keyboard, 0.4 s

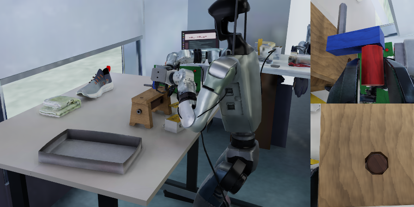R 25 460 1457, -33 76 -55, -87 -2 49, 73. L 24 374 1382, -47 25 85, 14 -92 35, 18. Camera 549, 0 33 94, 100 0 0

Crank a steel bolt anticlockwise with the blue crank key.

R> x41 L> d5 f8 s2 x18
